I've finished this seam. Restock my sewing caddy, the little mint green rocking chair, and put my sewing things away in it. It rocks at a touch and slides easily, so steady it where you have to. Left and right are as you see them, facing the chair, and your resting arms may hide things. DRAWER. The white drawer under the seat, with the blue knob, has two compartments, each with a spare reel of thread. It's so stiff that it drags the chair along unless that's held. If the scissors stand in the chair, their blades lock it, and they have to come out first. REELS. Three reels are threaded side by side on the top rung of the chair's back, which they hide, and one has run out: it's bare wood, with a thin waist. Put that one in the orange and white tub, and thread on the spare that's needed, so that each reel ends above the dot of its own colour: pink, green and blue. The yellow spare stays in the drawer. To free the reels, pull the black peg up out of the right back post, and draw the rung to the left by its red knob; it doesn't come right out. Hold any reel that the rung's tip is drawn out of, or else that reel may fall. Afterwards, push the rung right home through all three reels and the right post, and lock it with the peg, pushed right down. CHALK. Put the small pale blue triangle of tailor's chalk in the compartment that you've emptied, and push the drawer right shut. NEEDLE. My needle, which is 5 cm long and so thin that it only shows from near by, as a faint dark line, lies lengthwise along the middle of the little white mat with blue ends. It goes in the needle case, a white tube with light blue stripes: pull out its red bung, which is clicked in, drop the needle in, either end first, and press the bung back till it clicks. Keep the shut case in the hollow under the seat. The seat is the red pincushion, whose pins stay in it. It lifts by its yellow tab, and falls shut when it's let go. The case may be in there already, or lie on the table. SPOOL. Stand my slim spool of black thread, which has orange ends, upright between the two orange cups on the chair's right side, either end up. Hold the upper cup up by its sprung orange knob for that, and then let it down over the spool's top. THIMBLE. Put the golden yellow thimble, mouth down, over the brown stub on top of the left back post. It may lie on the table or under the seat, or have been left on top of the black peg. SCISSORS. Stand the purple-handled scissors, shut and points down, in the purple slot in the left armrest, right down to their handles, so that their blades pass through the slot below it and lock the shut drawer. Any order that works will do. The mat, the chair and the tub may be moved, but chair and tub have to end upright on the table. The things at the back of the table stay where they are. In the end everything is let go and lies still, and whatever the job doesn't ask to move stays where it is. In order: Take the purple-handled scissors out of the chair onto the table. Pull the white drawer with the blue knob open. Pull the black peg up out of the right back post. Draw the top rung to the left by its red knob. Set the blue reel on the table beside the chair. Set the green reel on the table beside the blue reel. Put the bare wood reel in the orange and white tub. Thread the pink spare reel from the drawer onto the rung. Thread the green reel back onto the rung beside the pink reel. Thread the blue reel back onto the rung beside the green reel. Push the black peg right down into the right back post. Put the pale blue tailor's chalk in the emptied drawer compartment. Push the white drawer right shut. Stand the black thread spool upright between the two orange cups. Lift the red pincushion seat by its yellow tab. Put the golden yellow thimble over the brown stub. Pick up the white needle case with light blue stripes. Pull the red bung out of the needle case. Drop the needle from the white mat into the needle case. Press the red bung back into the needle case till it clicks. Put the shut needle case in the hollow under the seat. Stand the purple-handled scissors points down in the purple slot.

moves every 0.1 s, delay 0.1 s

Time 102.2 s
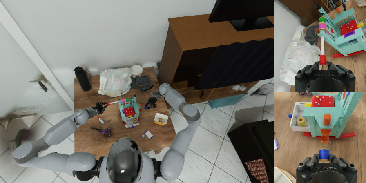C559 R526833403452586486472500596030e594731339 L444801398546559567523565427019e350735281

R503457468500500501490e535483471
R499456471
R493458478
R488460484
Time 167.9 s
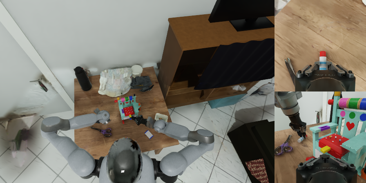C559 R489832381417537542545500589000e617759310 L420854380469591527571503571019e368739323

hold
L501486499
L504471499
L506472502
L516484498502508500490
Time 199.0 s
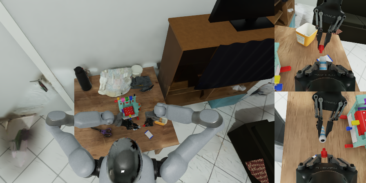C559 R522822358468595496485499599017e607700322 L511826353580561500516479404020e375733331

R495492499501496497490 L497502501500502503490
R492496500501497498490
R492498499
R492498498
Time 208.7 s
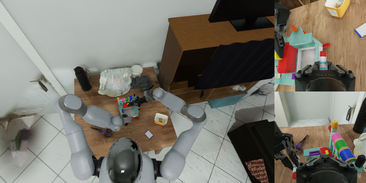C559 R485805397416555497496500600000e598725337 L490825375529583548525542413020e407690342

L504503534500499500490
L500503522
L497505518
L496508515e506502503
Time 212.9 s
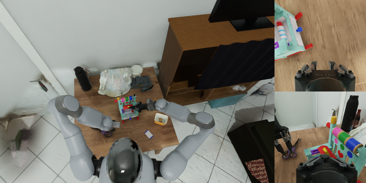C559 R488809392414547519521499598000e610729326 L458834356515596525492527404043e408677333

R499514479501513507500 L467508494494506505506
R498516479501513507500 L466509496494505505500
R499522480500513506500 L466509499494505506500
R499526480499508504500 L466508499494506506500
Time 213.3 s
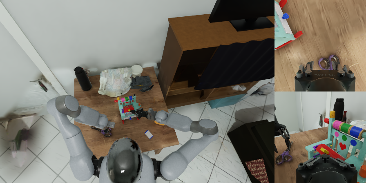C559 R489814387416540536539498592000e616736319 L447837353511598517483518403055e408676332

R499526483499503502500 L469508500495505505500e496503501
R499518491e500515496 L478506500496503503500e493504501
R499515495e499514497 L484505500497502502500
R499512499 L484504500497503502500
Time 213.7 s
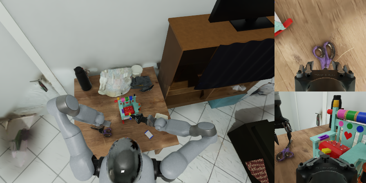C559 R489824381417537542546500589000e616743317 L434840352504600508474509404055e408677333

R500512499 L484504499497502503500
R499510499 L487503500498502502500
R499509499 L490503499498502502500e493504500
R499506499 L493502499e491504500
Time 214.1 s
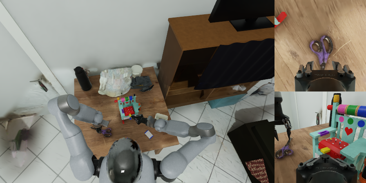C559 R489828381417537542546500589000e616746317 L428842352501600504470504405055e409677333

R499505499
R499506499
R499507499
R499507499
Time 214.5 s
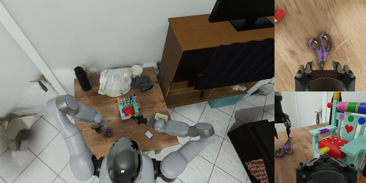C559 R489830381417537542546500589000e615747318 L427842352500600503470503405055e407678333

R498507500
R498506499
R499503499 Le494502498
R499501499 Le494502498
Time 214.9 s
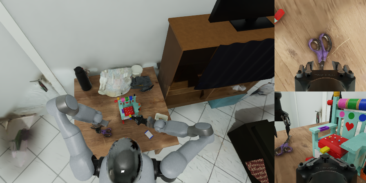C559 R489832381417537542546500589000e614748318 L427842352500600503470503405055e407678333

hold
hold
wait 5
L500508500
L500516501
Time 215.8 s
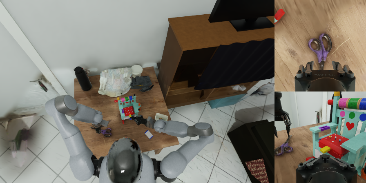C559 R489832381417537542546500589000e614749318 L428842352501600503470503405055e405679334

L500519501
L500516502
L499512502e494513506
L499507502e493508502
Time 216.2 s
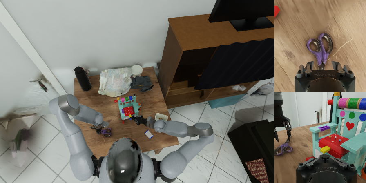C559 R489832381417537542546500589000e614749318 L427849352500600503470503405055e405685337

L500506501
L501506500
L500506501
L500506501
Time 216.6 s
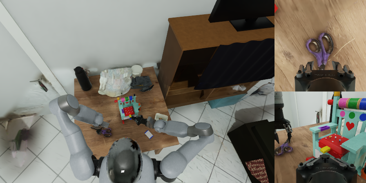C559 R489832381417537542546500589000e614749318 L427852352500600503470503405055e404688339

L500506502
L500506501
L500504502
L500502501500500500460
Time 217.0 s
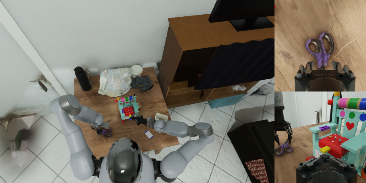C559 R489832381417537542546500589000e614749318 L427854352501600503470503405055e404690340

L500500502501500500460
L500500501501500500460
L500500500500500500466
L500500499500500499466
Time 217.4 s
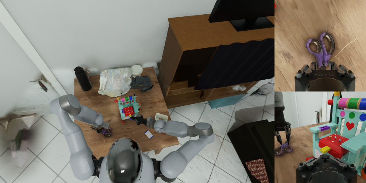C559 R489832381417537542546500589000e614749318 L427854352500600504470504405034e404690340

L500500500500500499466
hold
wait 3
R506500493 L501485501
R512500486 L501470502500500499490
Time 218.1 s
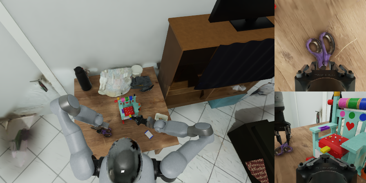C559 R489832381417537542546500589000e615748318 L427853352501600503470504405034e403689339

R513502485 L503470502
R513502483 L507472505501497491490e472484472
R515500480 L512470509501494484490e455489462
R512501485 L506480509502495489490
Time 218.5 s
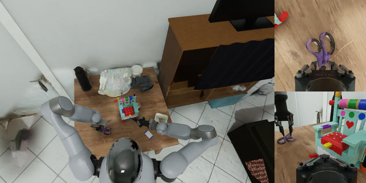C559 R494832376417537543546500589000e618747314 L430842354510599504473507404034e397681330

R504501492 L508480510502496489490
R500500497 L513473511502494485490
R500501498 L507479511502495490490
R500501498 L508479511502496489490e468509472
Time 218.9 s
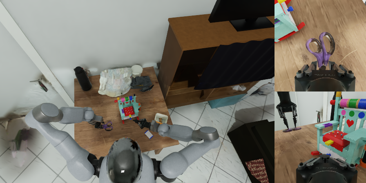C559 R496832373417537543546500589000e620746311 L434833357526596507481513403034e385679319

R500501498 L512473512501494484490e459516464
R500501498 L508479513502495489490
L508479512502496489490
L513472512502495485490
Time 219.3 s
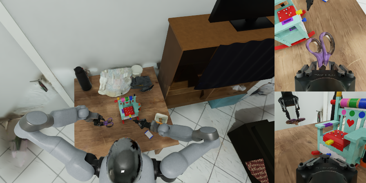C559 R496832373417537542546500589000e620746311 L438824362542590512490517402034e373684307

L507480511502495490490e474520475
L509480512502495489490e473526475
L517473513502494483490
L511480512502496489490
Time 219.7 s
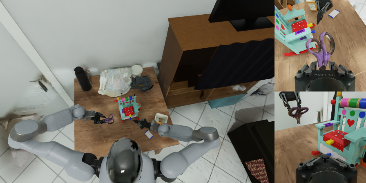C559 R496832373417537542546500589000e620746311 L443815366557580517501520402034e363691297

L510482511501496489490
L517475513501495484490e481533482
L519472517500495481490e481539485
L521471517499497480490
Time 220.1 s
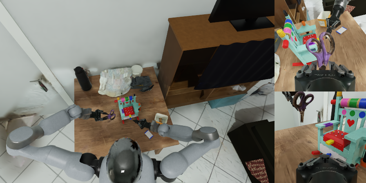C559 R496832373417537542546500589000e620746311 L448807370569569522510520403034e358699291

L521473518499497481490
L521476517499496481490
L522477515498497481490
L523478515498497481490
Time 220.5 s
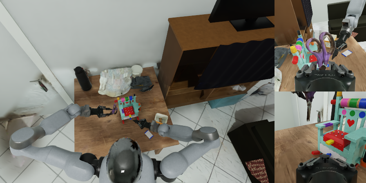C559 R496832373417537542546500589000e620746311 L459795377586544525521513403034e355709294

L523479515499497482490e504512520
L521482514499498483490e504513519
L514487510499499489490
L511490508499499491490
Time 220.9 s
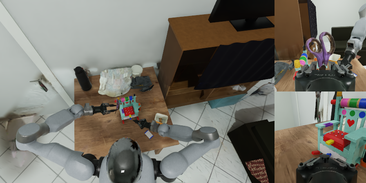C559 R496832373417537542546500589000e620746311 L468786382594522527527505404034e357713301

L512488507500498491490
L511491506499499492490
L510490506499499493490e500513505
L508493505500499495490e498514502
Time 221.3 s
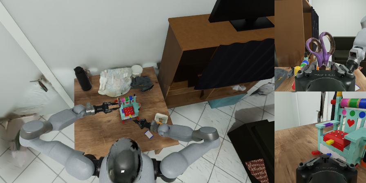C559 R496832373417537542546500589000e620746311 L472783384595512529529500404034e359714306

L504494503500499496490
L504497503500500496490
L505499504500500496490
L506501504500500496490e500512504
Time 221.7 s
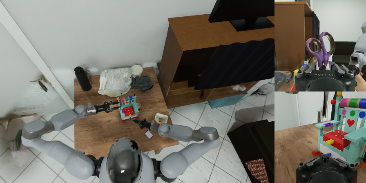C559 R496832373417537542546500589000e620746311 L475781386595506530530498405034e359718307

L505500504500499496490e499515502
L504500503500499496490
L503498503
L502498502
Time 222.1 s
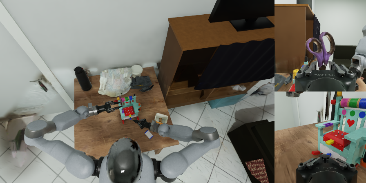C559 R496832373417537542546500589000e620746311 L476782387595501530530496405034e359722309

L500498501
L500498501
L500498501
hold
hold
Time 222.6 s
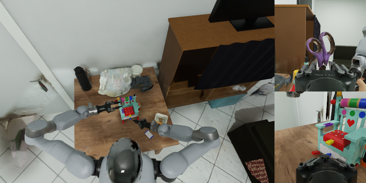C559 R496832373417537542546500589000e620746311 L477781387595501530530496405034e359722309

hold
L500504500502498501490
L500509501504497502490
L500514498502498501490
L500517499e498515498
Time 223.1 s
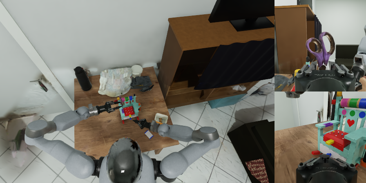C559 R496832373417537542546500589000e620746311 L477783388594501533533500406034e359723309

L500523499e499521500
L498526502
L499530502
L500533501e504522507
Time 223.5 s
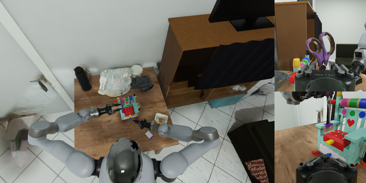C559 R496832373417537542546500589000e620746311 L477792387594500533533500406034e360729311

L498533501e502526502
L497528502
L499520502
L500516500502500501490e500516498
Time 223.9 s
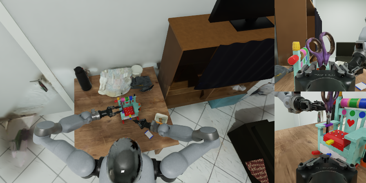C559 R496832373417537542546500589000e620746311 L477804387594501533533500406034e362737314

L499514500503499501490e498517493
L498511501
L499506501
L500505501501500501490
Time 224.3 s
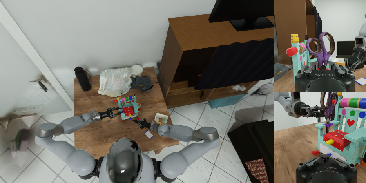C559 R496832373417537542546500589000e620746311 L477809387594500534534502406034e362742313

L500506501e498513492
L500507500502500501490e497516491
L498507500
L498506501
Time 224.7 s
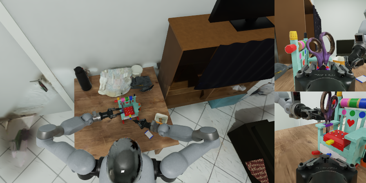C559 R496832373417537542546500589000e620746311 L477811387594501533533504406034e362746311

L499505501
L500504501501500500518e499509495
L500502501501500500518e499508494
L498501501500500501516
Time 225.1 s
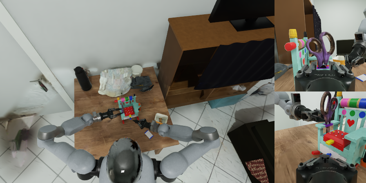C559 R496832373417537542546500589000e620746311 L477812387594500533533505406040e362748311

L498501500500500501506
hold
hold
hold
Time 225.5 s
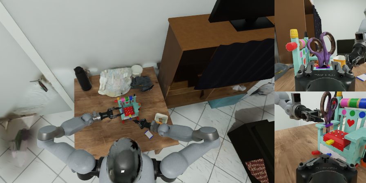C559 R496832373417537542546500589000e620746311 L477812387594501533533505406051e362748310

hold
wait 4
R507493497500500500540 L489499497
R513488494500500500540 L480497494
R512489496500500500532 L481498495
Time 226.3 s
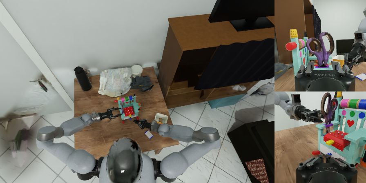C559 R497831372417537542546501589008e621746310 L476812387594501533533506406051e361748309

R507492496500500500513 L488495496e493503484
R506493497 L491492496e493504483
R505494497 L491490497
R504495499 L494491497
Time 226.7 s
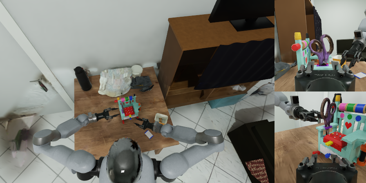C559 R501828370417537542546501589040e624743305 L468810385594501534533505406051e358748303

R503496498 L495494497
R503496499 L495494499
R503497499 L496494500e497503491
R503497499 L496494500e497504491
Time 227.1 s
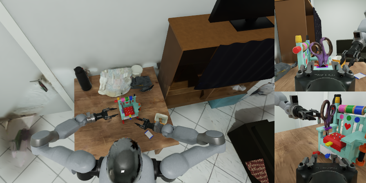C559 R503826369417537542546501589040e625742303 L466808384594501533533505406051e357746300

R503497499 L496495498
R502498499 L497496498
L499498499
hold
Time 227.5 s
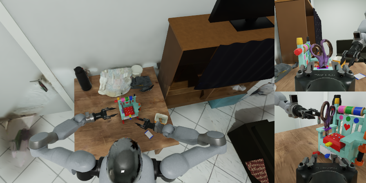C559 R504825369417537542546501589040e626741302 L465806383594501533533506406051e356747298

hold
hold
hold
hold
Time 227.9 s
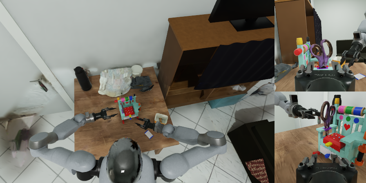C559 R504825369417537542546501589040e626741302 L465806383594501533533505406051e356747298

hold
hold
hold
hold
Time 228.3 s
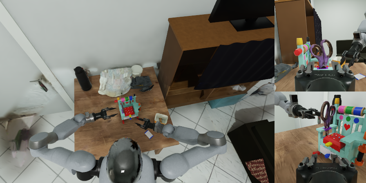C559 R504825369417537542546501589040e626741302 L465806383594501533533505406051e356747298

hold
hold
hold
hold
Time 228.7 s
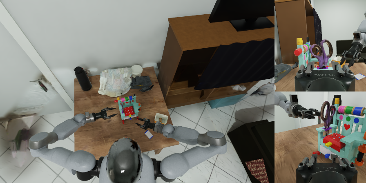C559 R504825369417537542546501589040e626741302 L465806383594501533533505406051e356747298

done
